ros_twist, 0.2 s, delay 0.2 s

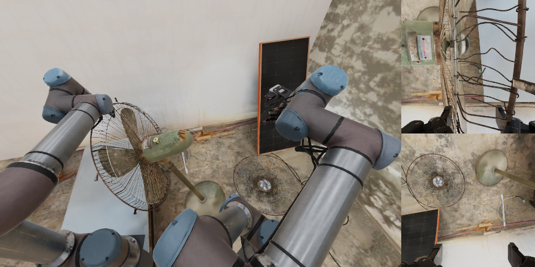R 375 -367 803, 47 2 -88, 1 100 2, 88. L 567 424 707, 36 -10 -93, -7 99 -13, 62. Camera -129 -56 1294, 68 -1 -73, -4 -100 -3

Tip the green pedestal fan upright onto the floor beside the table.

right_twist: {linear: {x: 0.000, y: 0.000, z: 0.000}, angular: {x: 0.00, y: 0.00, z: 0.00}}
right_gripper: {position: 0.088}
left_twist: {linear: {x: -0.003, y: -0.059, z: 0.014}, angular: {x: 0.08, y: -0.01, z: -0.01}}
left_gripper: {position: 0.021}
